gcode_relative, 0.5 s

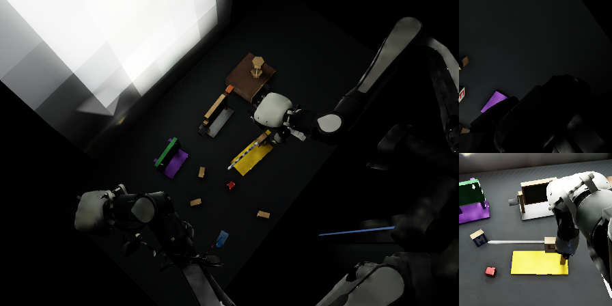R 367 -4 143, 6 56 -82, 99 -11 -1, 28, tips -48 -99 66, -48 -45 70, -30 -74 2, -42 -74 -12, -52 -71 -29. L 518 447 208, 14 -12 -98, 69 72 0, 30, tips 11 -97 78, 11 -41 79, 18 -73 14, 36 -72 6, 55 -70 -2. Camera 239 317 1011, 19 -21 -96, -76 -65 0

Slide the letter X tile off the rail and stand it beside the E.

T1 G91 G1 X1.0 Y8.3 Z-19.9 A0.0 B-0.4 C0.4 S35.2
T2 G91 G1 X0.0 Y0.0 Z0.0 A0.0 B0.0 C0.0 S36.2
